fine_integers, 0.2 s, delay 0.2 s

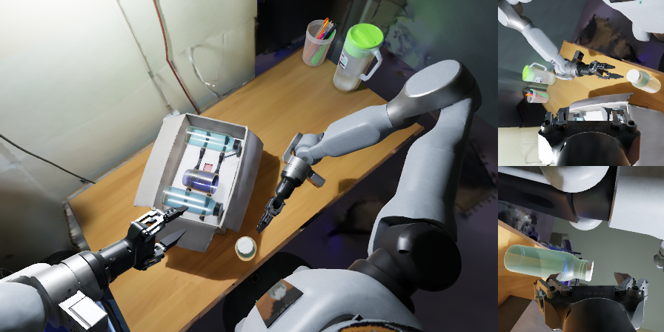R 221 -86 192, -29 94 -18, -18 13 97, 92. L 311 50 434, 8 -77 -64, -39 56 -73, 57. Camera 147 11 963, 30 -25 -92, -63 -77 0
22137,-8580,19225,5065,-22801,-19376,9187,31132,5045,43373,6033,-26891,12906,5697

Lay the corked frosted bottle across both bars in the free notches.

21340,-8791,17971,453,-22120,-19329,9171,31136,5017,43393,6047,-26885,12900,5704
